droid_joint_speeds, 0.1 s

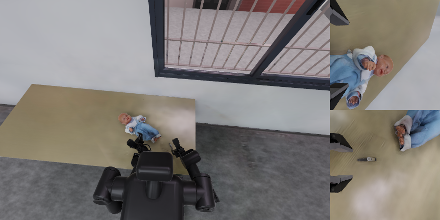R joints 14 -18 19 -138 -15 88 -2, 303 -128 91, 41 21 -88, 49 -87 2, 49. L joints 22 1 -19 -112 30 -8 63, 374 249 135, 65 59 -49, 76 -54 35, 106. Camera 29 -44 1298, 48 3 -88, 6 -100 0

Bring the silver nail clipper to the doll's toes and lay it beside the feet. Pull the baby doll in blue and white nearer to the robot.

[-0.54, -0.34, -0.03, 0.54, -2.40, -0.01, -1.78, 0.62, -0.47, -0.03, -0.16, 0.49, 0.06, -0.51, 0.40, 0.07]
